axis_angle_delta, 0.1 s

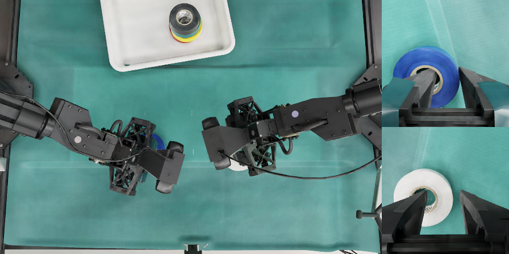R -89 -92 38, -8 25 -96, 96 29 0, 39. L -129 108 14, -7 -23 -97, -96 27 0, 25. Camera -159 15 769, 14 -1 -99, 0 -100 1

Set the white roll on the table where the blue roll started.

right position: -0.2 -0.4 -1.1; rotation: -0.57 -0.03 0.82 0.8; gripper: 4.0
left position: -0.1 -0.4 0.8; rotation: -0.85 0.52 -0.01 0.6; gripper: 1.1
